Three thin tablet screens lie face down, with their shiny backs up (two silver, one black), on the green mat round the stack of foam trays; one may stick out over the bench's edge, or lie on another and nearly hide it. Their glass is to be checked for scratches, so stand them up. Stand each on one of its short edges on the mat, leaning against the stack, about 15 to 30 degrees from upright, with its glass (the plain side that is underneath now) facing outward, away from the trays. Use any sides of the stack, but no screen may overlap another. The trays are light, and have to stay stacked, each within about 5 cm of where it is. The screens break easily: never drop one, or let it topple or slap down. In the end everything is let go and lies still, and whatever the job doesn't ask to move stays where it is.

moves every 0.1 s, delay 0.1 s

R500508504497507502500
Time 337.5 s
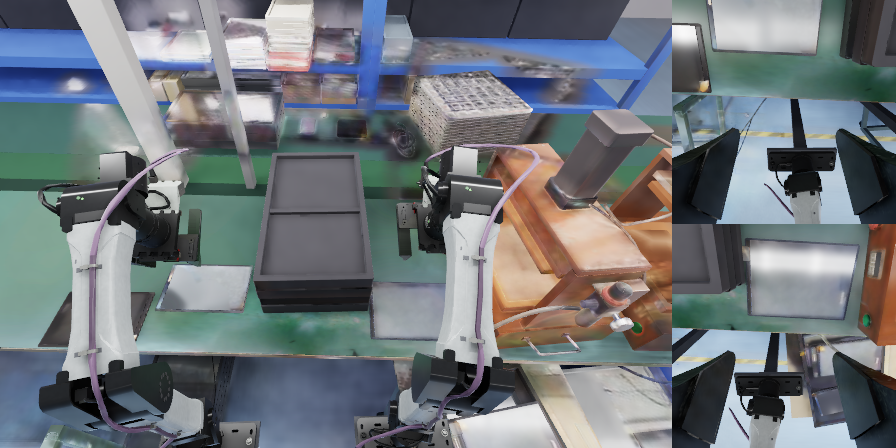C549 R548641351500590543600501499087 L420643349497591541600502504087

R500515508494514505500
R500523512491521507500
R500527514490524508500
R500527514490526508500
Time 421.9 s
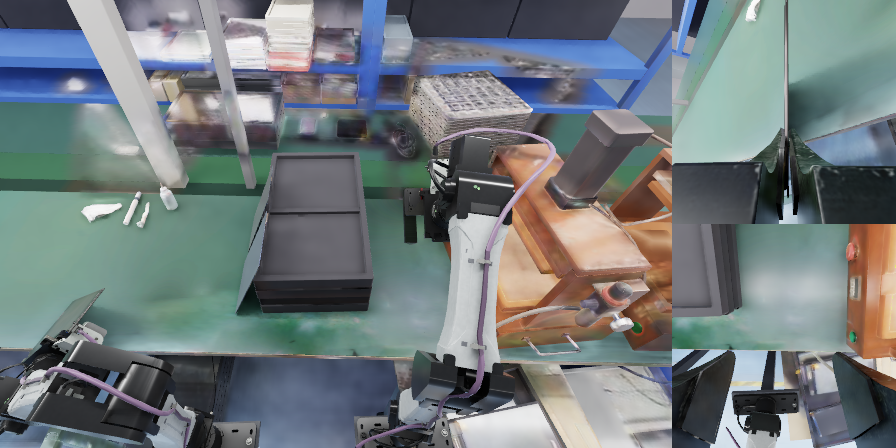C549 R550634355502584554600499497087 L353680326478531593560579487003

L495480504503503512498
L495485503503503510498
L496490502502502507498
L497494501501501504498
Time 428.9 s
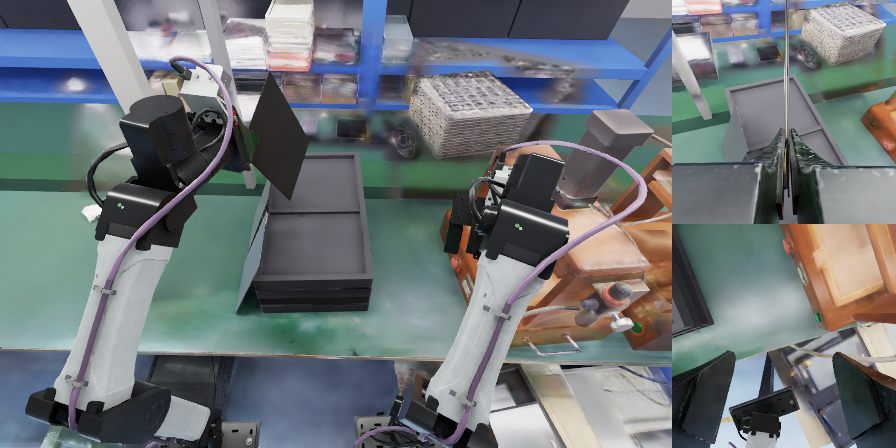C549 R567624340524574562594497467087 L466586379533510594594490468003

L520506518495491489498
L529507517495492489498
L522506515496492491498
L520510515496491491498
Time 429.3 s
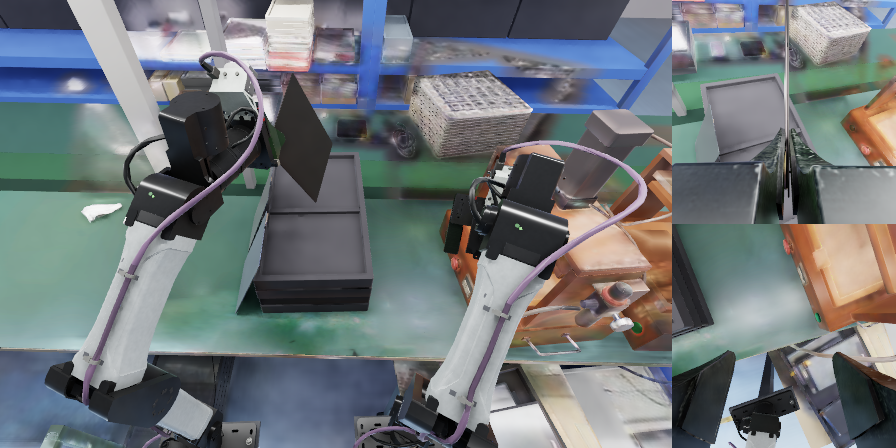C549 R567624340524574562594497467087 L479589381536513593592480467003

L521511515495490491498
L529512514495490490498
L522510515496491492498
L520514514495490492498
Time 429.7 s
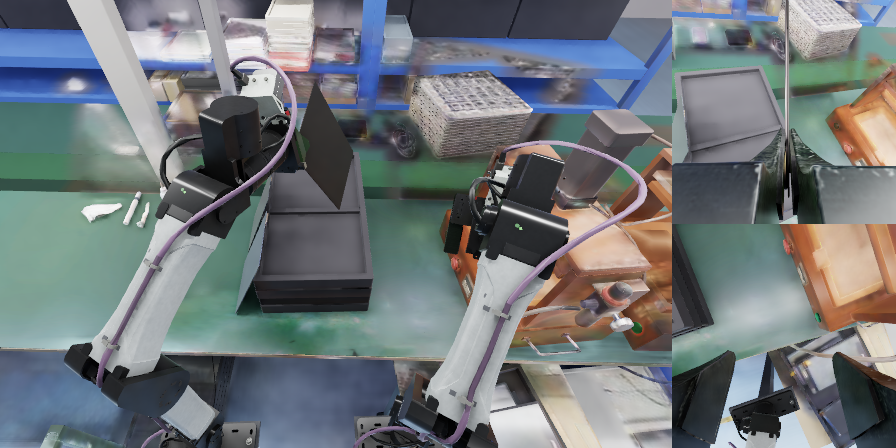C549 R567624340524574562594497467087 L488592382536517592591474469003

L520514513495489492498
L527516510495490491498
L522513510496491493498
L520517511495490494498
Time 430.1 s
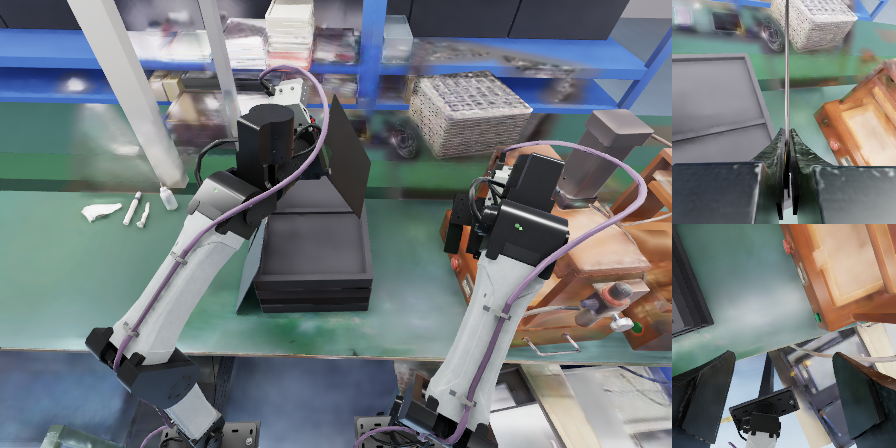C549 R567624340524574562594497467087 L498597382536521591590468471003

L521520511495488494498
L526524508494489494498
L520520508495490495498
L517524508494489496498
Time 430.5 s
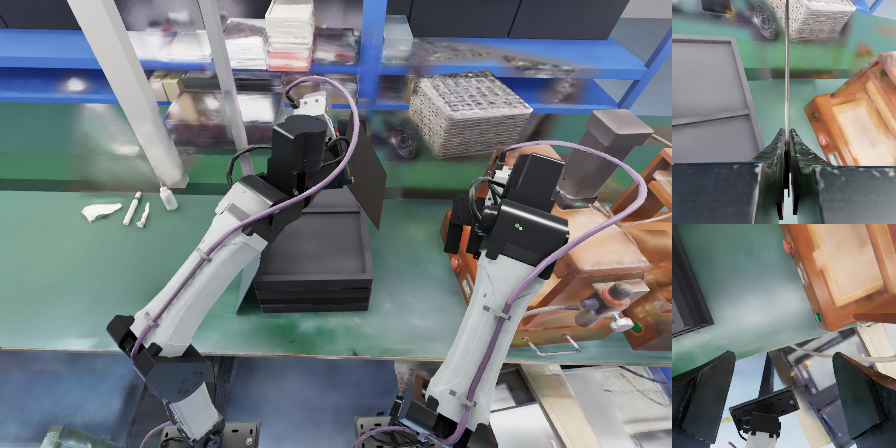C549 R567624340524574562594497467087 L507603381536526590589463474003

L516528508494487496498
L521533505493487497498
L516528506495489498498
L514536507494488500498
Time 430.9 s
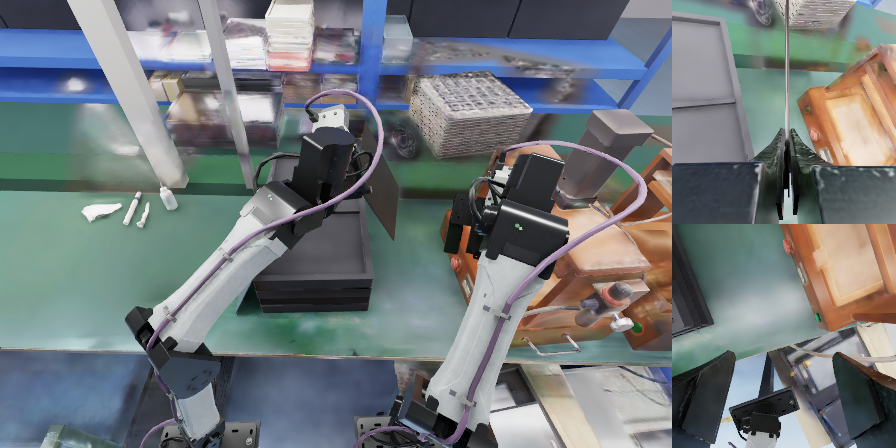C549 R567624340524574562594497467087 L515609379535530589589460478003

L512542507493487501498
L515549505491486502498
L516558503490487504498
L513563503490486506498
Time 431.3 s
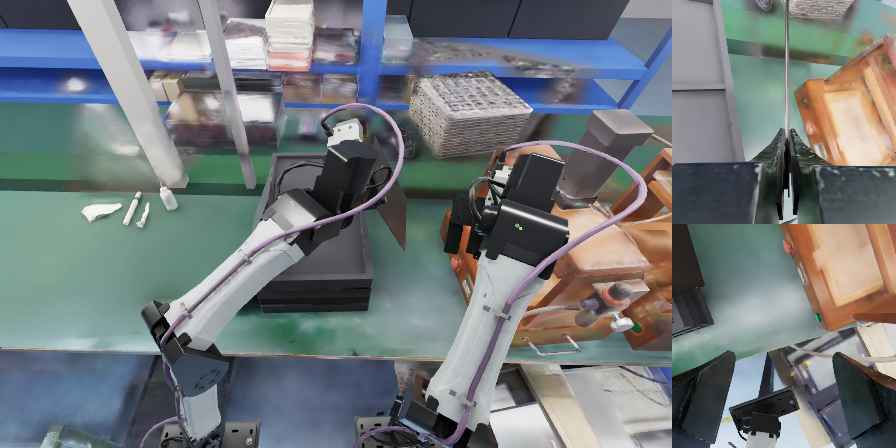C549 R567624340524574562594497467087 L521616378533535588589458484003

L506557503492486507498
L501554504493486507498
L497550504494486508498
L495547504495487508498
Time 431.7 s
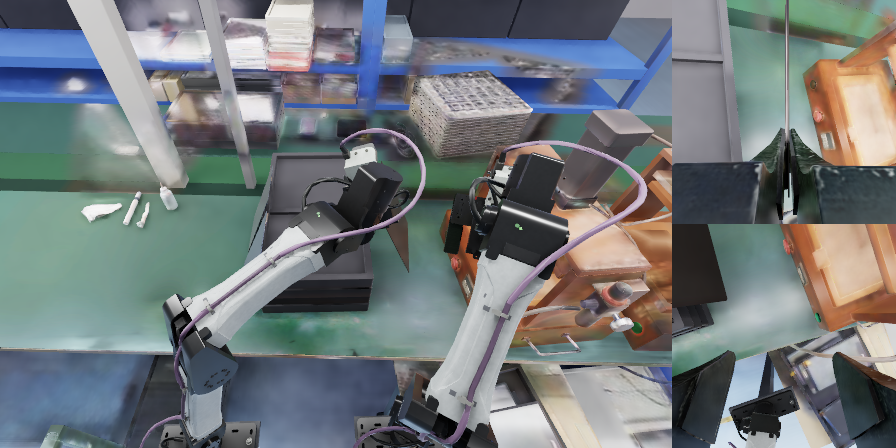C549 R567624340524574562594497467087 L526631375527545585592461491003

L495541505496488507498
L494539504497489508498
L492535504498489508498
L492534504498489508498
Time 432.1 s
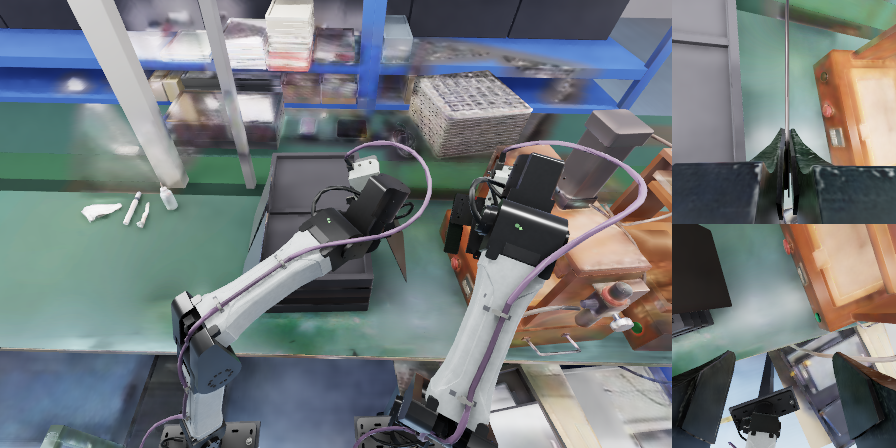C549 R567624340524574562594497467087 L527637375523549584593463495003

L492533504498490508498
L491532505498490508498
L491533505498490508498
L491532505499490508498
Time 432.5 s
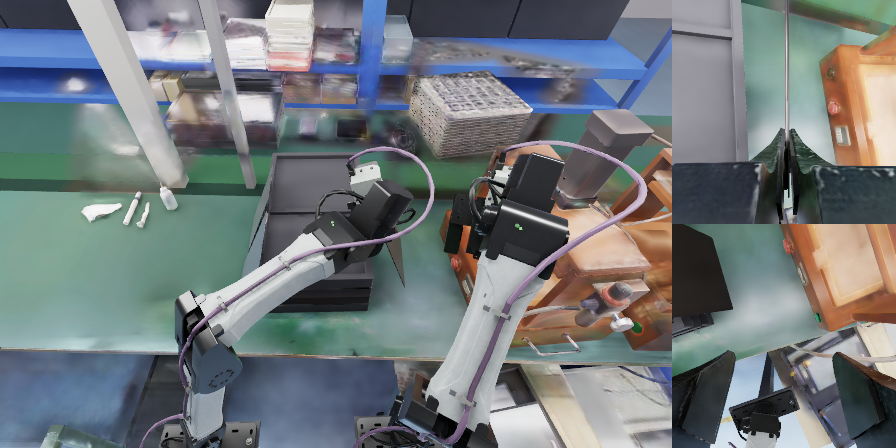C549 R567624340524574562594497467087 L527640374522550584594465497003

L491533504499490508498
L491529504499491508498
L492525505500491507498
L492521506501491506498
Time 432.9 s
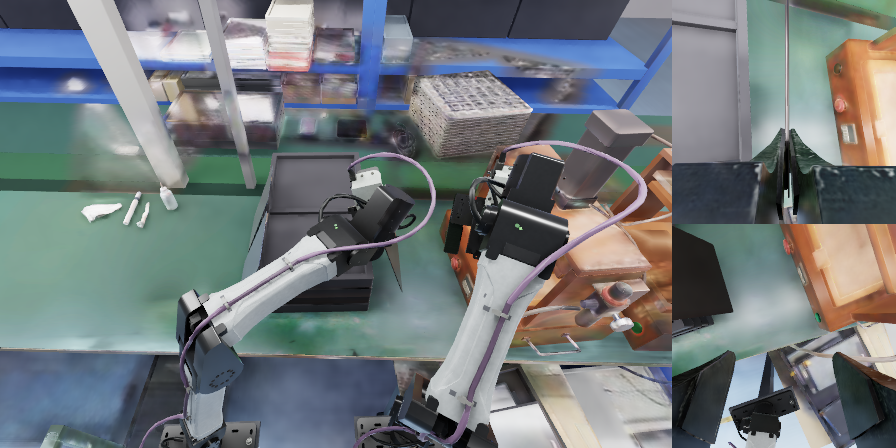C549 R567624340524574562594497467087 L527643374520552583594467499003

L491521506501491506498
L491521506501491506498
L492520506501491506498
L493516506501492505498
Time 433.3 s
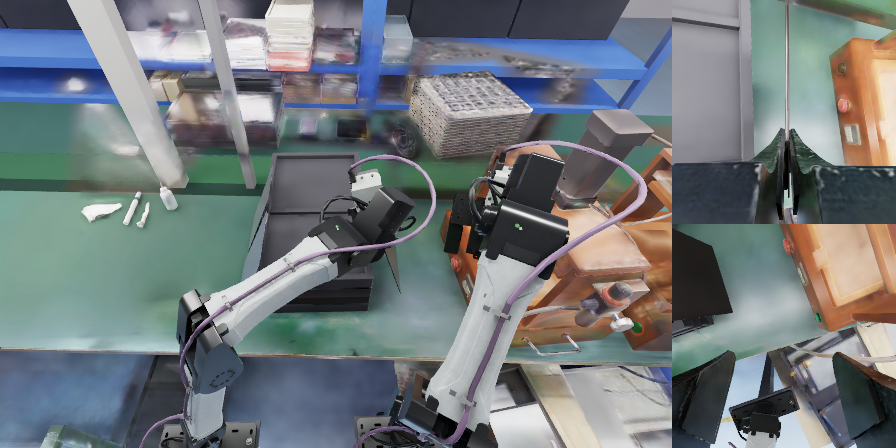C549 R567624340524574562594497467087 L526645374518553583595468500003

L494509506502494504498
L493502504502495502498
L494497503502497501498
L497496502
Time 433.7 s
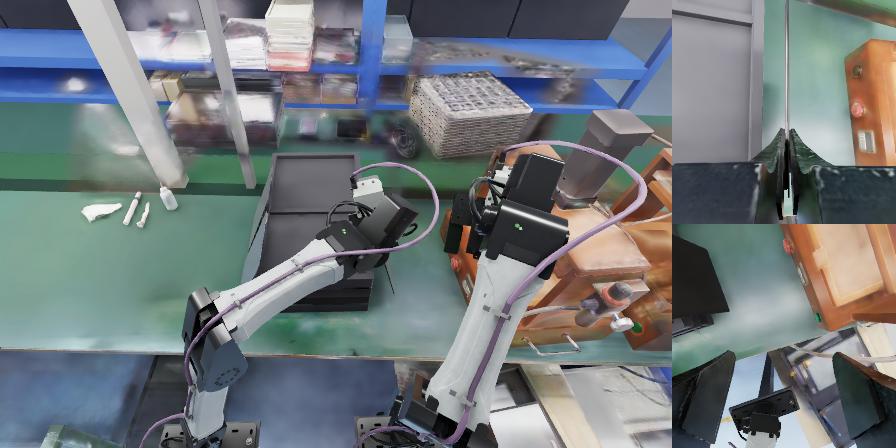C549 R567624340524574562594497467087 L525649375511553584596472505003

L499497501
L500497501
L501498500
L501498500
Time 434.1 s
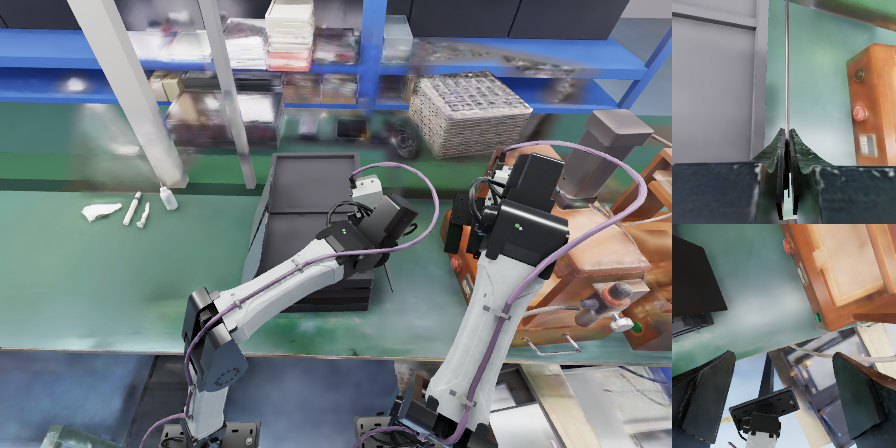C549 R567624340524574562594497467087 L524649375510553584596472506003

L501498500
L501498500
L501498500
L501498500
L501498500
L500498500
L500507500
L499516500500500499498
L498525499500500498498
L496522499500500497498
L497512499502500495498
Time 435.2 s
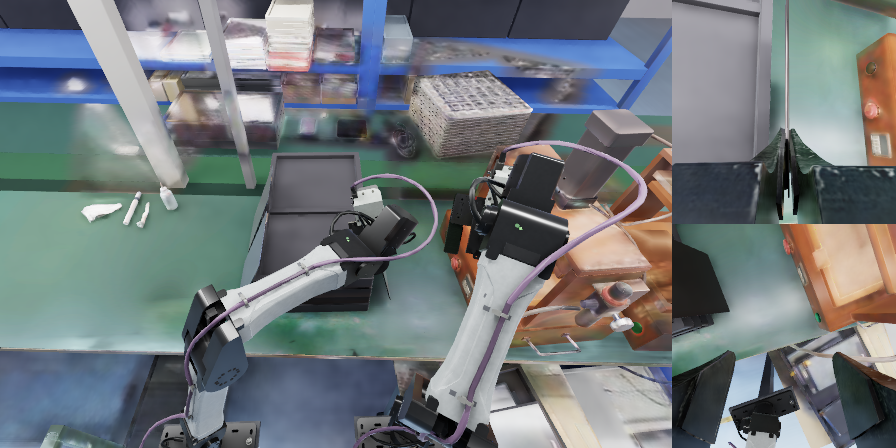C549 R567624340524574562594497467087 L524659375508555583597476507003

L498501500504501492498
L499501499503501493498
L499503499502501495498
L500506500500501496498
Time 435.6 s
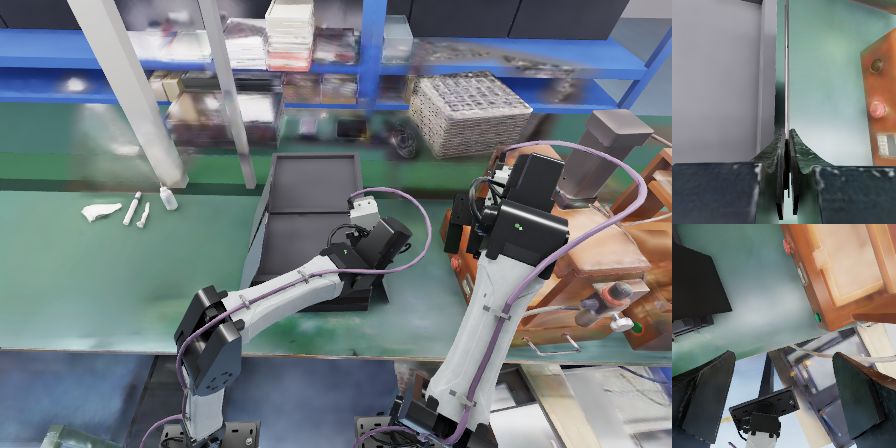C549 R567624340524574562594497467087 L524663375510553585596472506003

L499509499
L498512499499501497498
L496514499499501496498
L493515499498501494498
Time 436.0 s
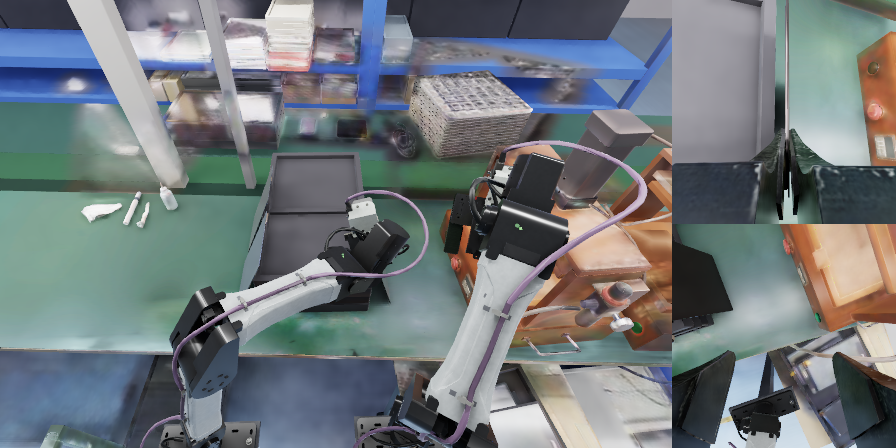C549 R567624340524574562594497467087 L523663375511550586595470505003

L492515499497501493498
L494514499496501495498
L498513498496502496498
L500512498496502498498
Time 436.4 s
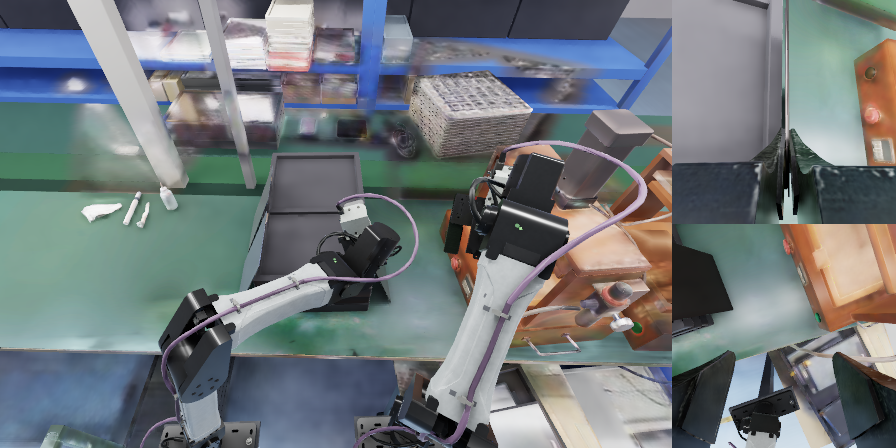C549 R567624340524574562594497467087 L521664375512548587594466506003

L499512498496502499498
L498512497496502499523
L498512497496502499523
L495507497496502500532
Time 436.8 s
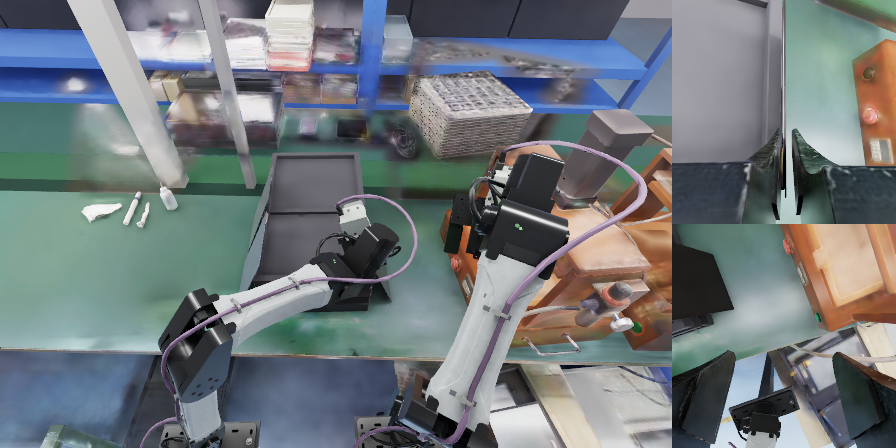C549 R567624340524574562594497467087 L521666375514549586593465505016

L493496498498501500516
L491490499499500500524
L490486498499500501515
L487478497499500501514
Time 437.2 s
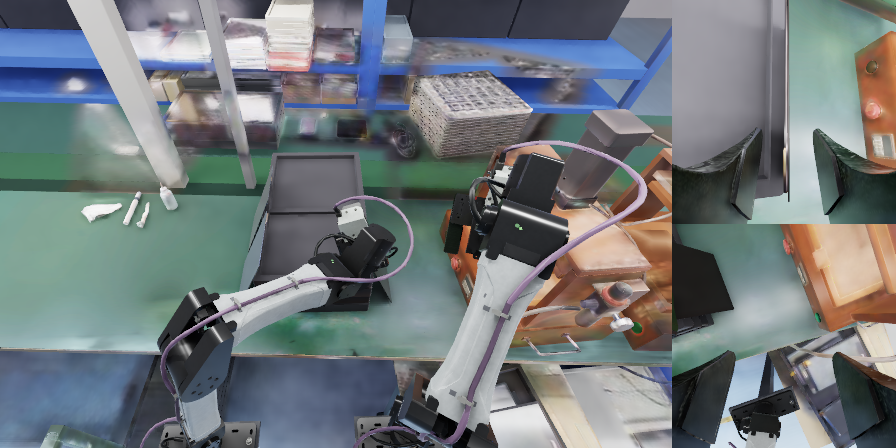C549 R567624340524574562594497467087 L521667375515551585593464505050

L485471496499500501506
L483461497
L482452497
L485461497
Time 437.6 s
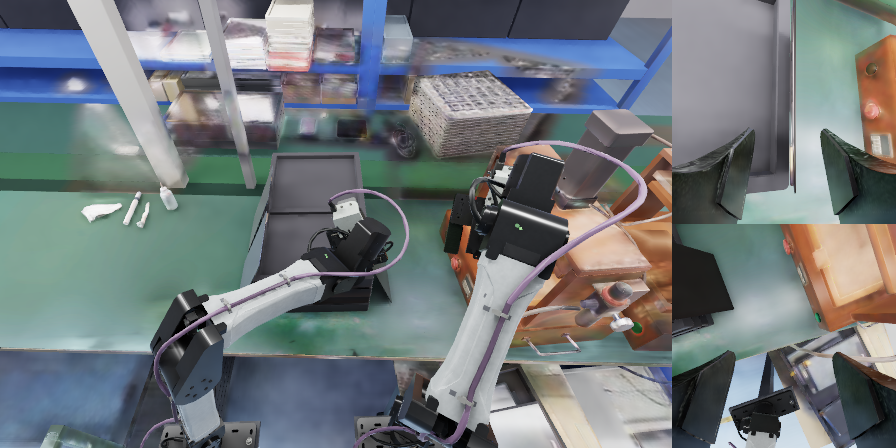C549 R567624340524574562594497467087 L518662375515552584593463506059

L489474496
L492488495499501504500
L494493496499501504500
L495491497500501503500
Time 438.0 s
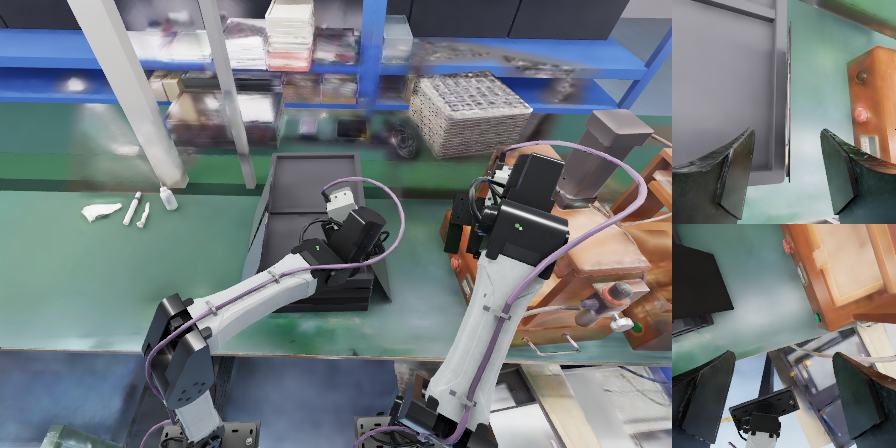C549 R567624340524574562594497467087 L516656375515551584592462506059

L495490497
L496490498
L497491498
L498493499
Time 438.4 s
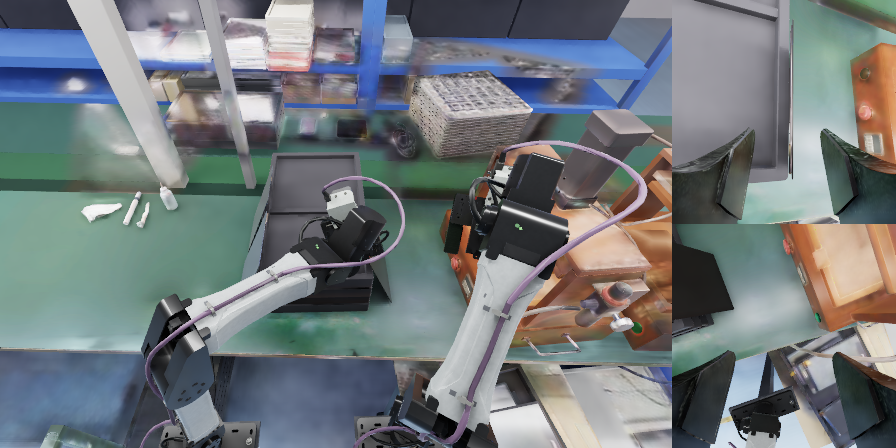C549 R567624340524574562594497467087 L515656375515552584593464506059

L498495499
L499498500
hold
hold
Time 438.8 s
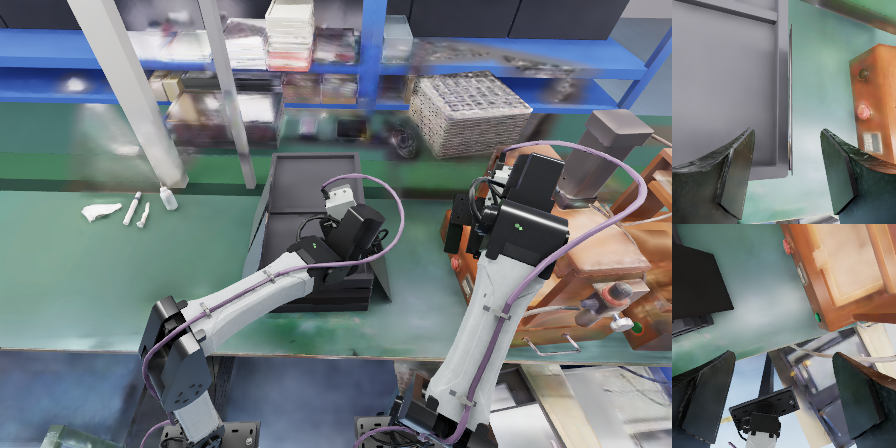C549 R567624340524574562594497467087 L515654374515552584593464505059

hold
L482488500498501502500
L465475498495502504500
L453472496494502505500
L452477493494502505500
L456492488492503507500
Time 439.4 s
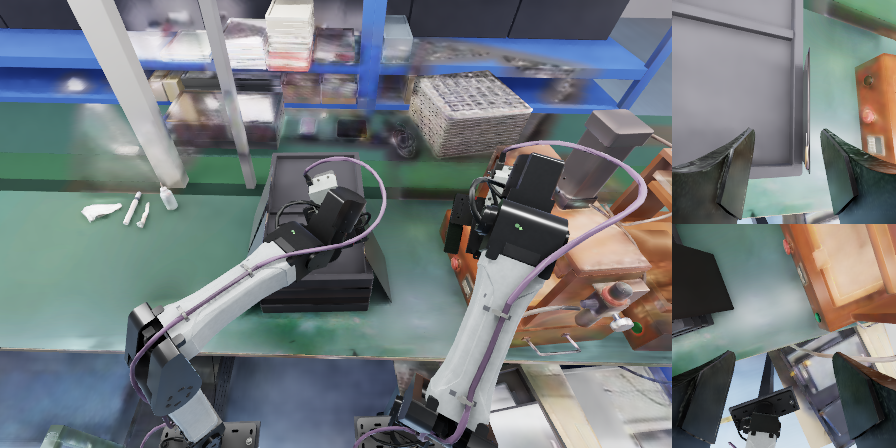C549 R567624340524574562594497467087 L504645376513553584594466507059

L460504488489504508500
L461508489488503508500
L460505489489503508500
L459502487490503507500
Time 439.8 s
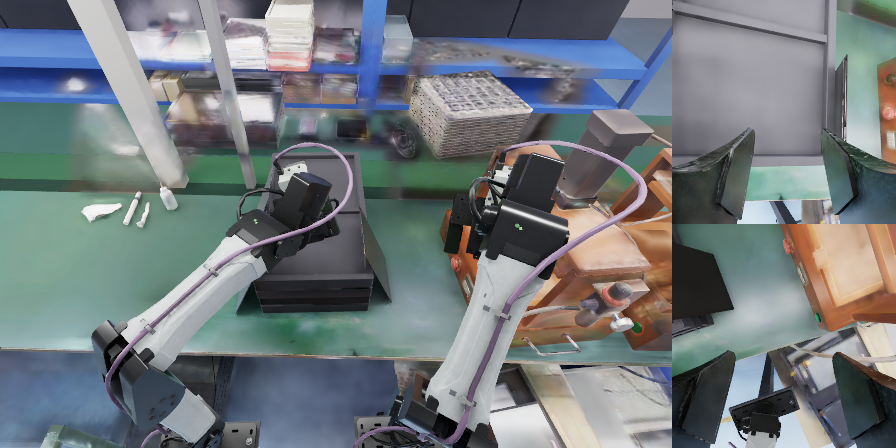C549 R567624340524574562594497467087 L489642374509560580595472510059

L459500486491503506500
L459501486491503506500
L460502486491503506500
L461503486491503506500
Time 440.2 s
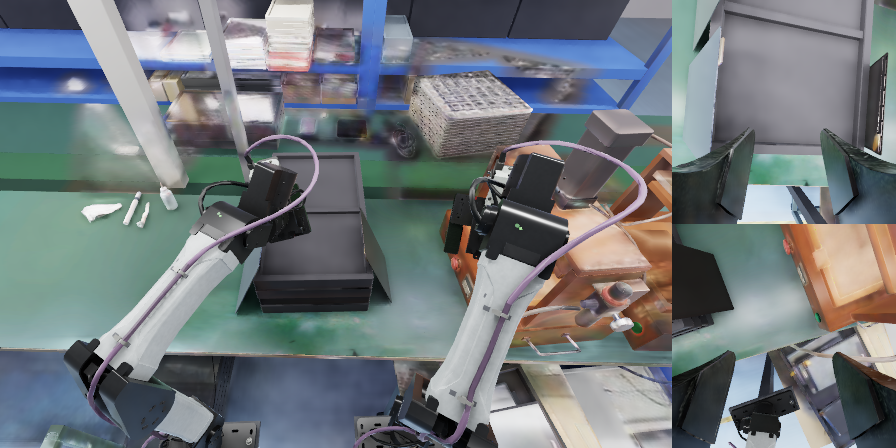C549 R567624340524574562594497467087 L473640372505565576597478513059

L462503486490504506500
L462503485490504506500
L462502485491503506500
L462504484490503505500
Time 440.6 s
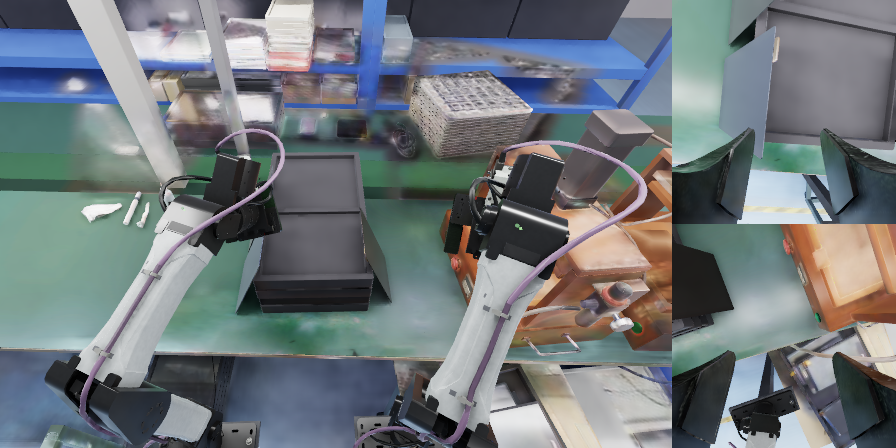C549 R567624340524574562594497467087 L459638369500570571597484516059

L462504483491503505500
L462504483491504505500
L464504482490504505500
L464503482491504504500
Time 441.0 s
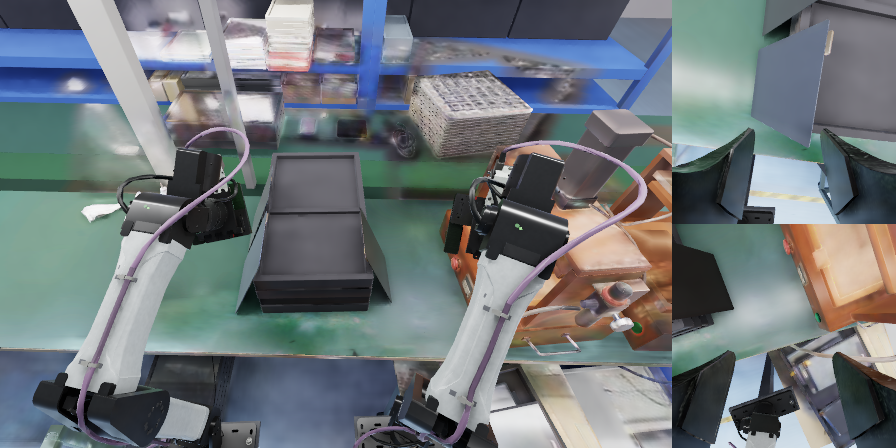C549 R567624340524574562594497467087 L443637365495575566598490519059

L465503483491504504500
L465506482490504504500
L465505482490504504500
L465506483490504503500
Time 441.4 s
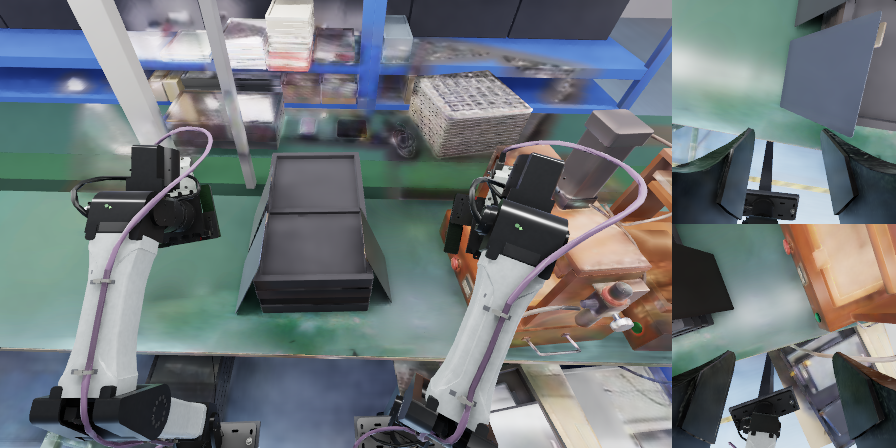C549 R567624340524574562594497467087 L429635360490578562598496521059

L468508485490504503500
L480510490491505501500
L485513493491505500500
L487513496491505499500
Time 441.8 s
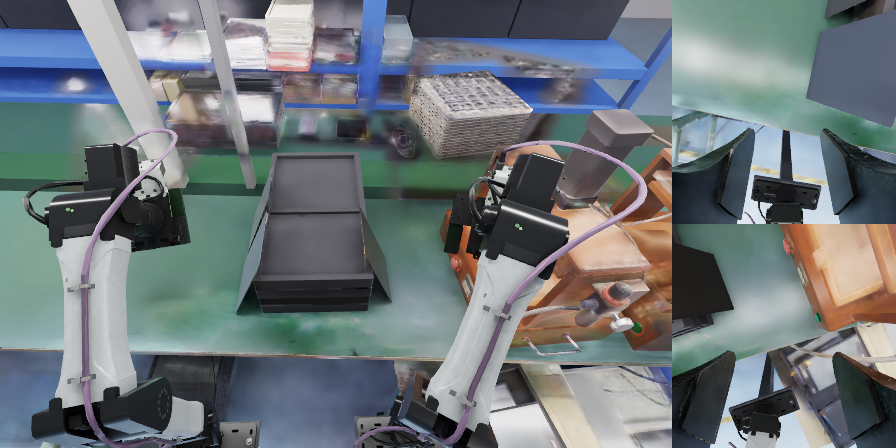C549 R567624340524574562594497467087 L417633355485579559598502522059

L486513497492503499500
L488513499492503499500
L491513500493503498500
L493512501493503498500
